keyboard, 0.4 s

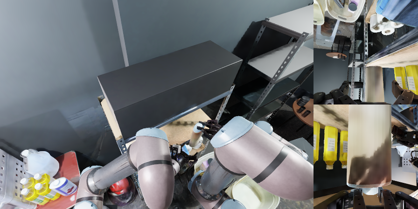R 233 758 508, -91 5 41, -41 -1 -91, 31. L 192 907 441, 64 31 70, -74 0 68, 87. Camera 989, -1 75 66, 100 2 0

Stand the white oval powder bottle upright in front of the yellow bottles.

R> f4 w23 x31 L> a3 r1 s3
